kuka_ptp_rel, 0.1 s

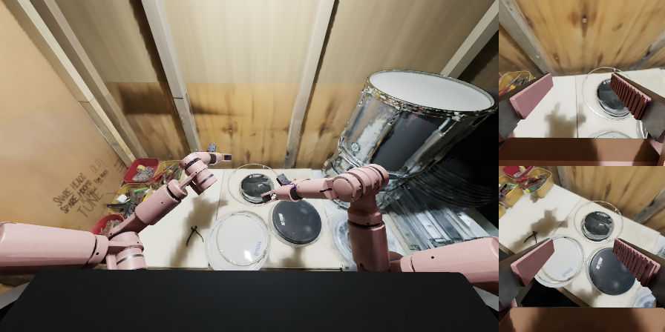R joints -79 112 77 -127 -8 101 -8, 433 -84 335, 53 32 -79, 52 -85 0, 81. L joints -112 -114 124 -87 37 77 -46, 642 148 318, 76 -7 -65, -9 -100 0, 81. Torso joints 298. Base. Camera 59 1 866, 69 0 -73, 1 -100 0

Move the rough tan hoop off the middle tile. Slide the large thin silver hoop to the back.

SET_torso({t1 -6.9})
